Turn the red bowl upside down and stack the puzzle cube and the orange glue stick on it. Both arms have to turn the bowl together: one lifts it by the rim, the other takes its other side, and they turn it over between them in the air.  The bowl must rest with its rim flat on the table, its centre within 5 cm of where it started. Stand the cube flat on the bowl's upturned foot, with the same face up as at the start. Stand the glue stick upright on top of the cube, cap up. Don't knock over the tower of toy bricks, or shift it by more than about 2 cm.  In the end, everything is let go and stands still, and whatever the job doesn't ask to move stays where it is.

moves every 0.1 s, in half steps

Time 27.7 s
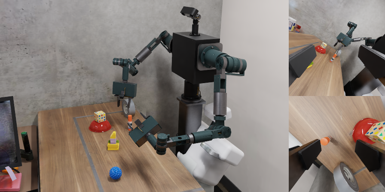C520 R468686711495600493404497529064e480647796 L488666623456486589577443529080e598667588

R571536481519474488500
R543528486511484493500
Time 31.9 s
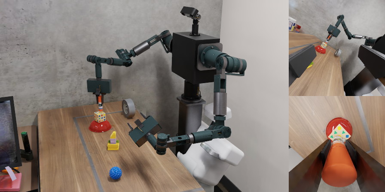C520 R426682720500600501401500517025e469627791 L488666623456486589577443529080e598667588

R482504502
hold
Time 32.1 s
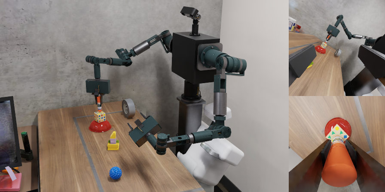C520 R425682720500600501402500517025e469627791 L488666623456486589577443529080e598667588

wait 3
R500504500
R501510498
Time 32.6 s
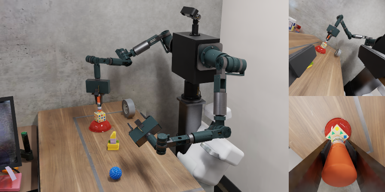C520 R424682720500600500401500517025e469627791 L488666623456486589577443529080e598667588

R503516497
R504522495
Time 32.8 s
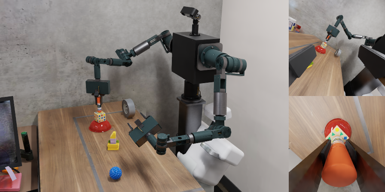C520 R424683719500600500402500517025e469627790 L488666623456486589577443529080e598667588

R501518496
R503512499
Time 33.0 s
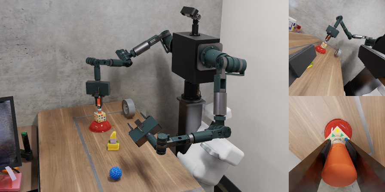C520 R425685719500600500402500517025e469628790 L488666623456486589577443529080e598667588

R500506500
R500504500
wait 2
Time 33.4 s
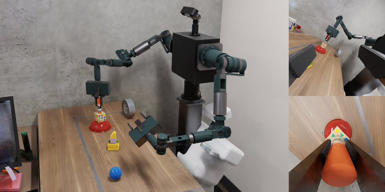C520 R424685718500600500402500517025e470628790 L488666623456486589577443529080e598667588

R502502501500500500530
R502502501500500500530
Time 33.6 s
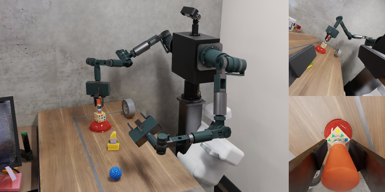C520 R425686718500600500402500517047e470628790 L488666623456486589577443529080e598667588

R500502500500500500515
hold
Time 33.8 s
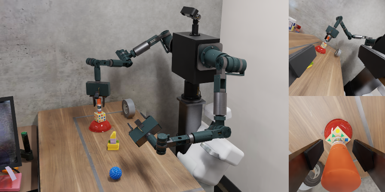C520 R425686718500600500402500517054e470628790 L488666623456486589577443529080e598667588

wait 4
R500482500
R500466500
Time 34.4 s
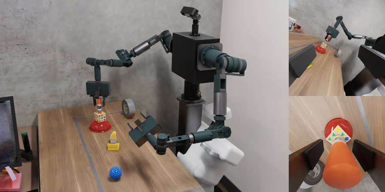C520 R425684719500600501401500517054e469627790 L488666623456486589577443529080e598667588

R505440504
R510418508
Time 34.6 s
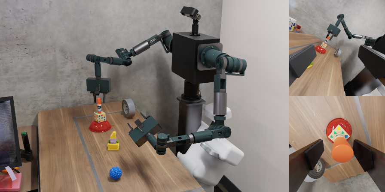C520 R426677720501600501401500517054e468625791 L488666623456486589577443529080e598667588

R522418521
R537428533
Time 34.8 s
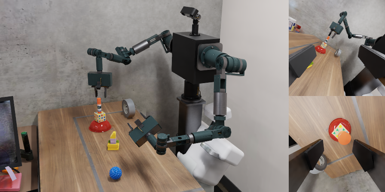C520 R429668722500600501401500517054e467624793 L488666623456486589577443529080e598667588

R531456531
R521478523
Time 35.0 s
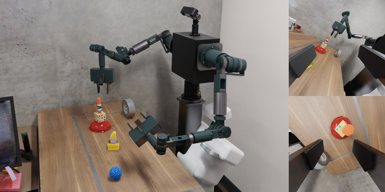C520 R432664725500600500401500517054e466625796 L488666623456486589577443529080e598667588

R510492512
R503498503
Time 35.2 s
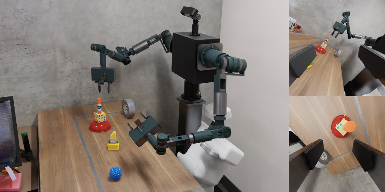C520 R433663726500600501401500517054e466625797 L488666623456486589577443529080e598667588

hold
hold
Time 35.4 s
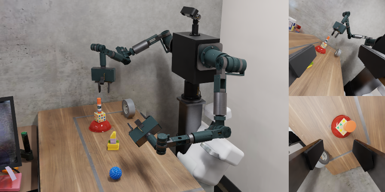C520 R433664726500600501401500517054e466625797 L488666623456486589577443529080e598667588

hold
hold
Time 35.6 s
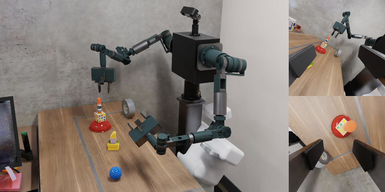C520 R433664726500600501401500517054e466625797 L488666623456486589577443529080e598667588

hold
hold
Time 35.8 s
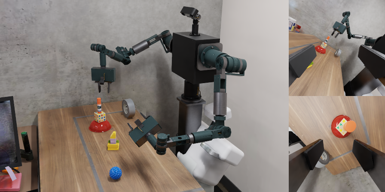C520 R433664726500600501401500517054e466625797 L488666623456486589577443529080e598667588

hold
hold
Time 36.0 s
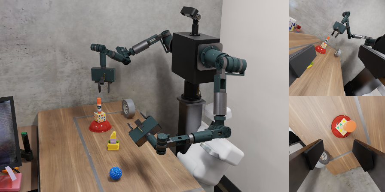C520 R433664726500600501401500517054e466625797 L488666623456486589577443529080e598667588

hold
hold
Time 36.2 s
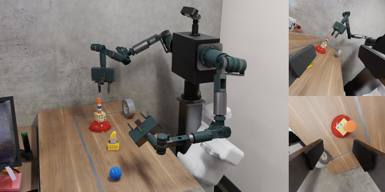C520 R433664726500600501401500517054e466625797 L488666623456486589577443529080e598667588

hold
hold
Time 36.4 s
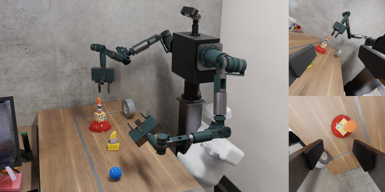C520 R433664726500600501401500517054e466625797 L488666623456486589577443529080e598667588

done
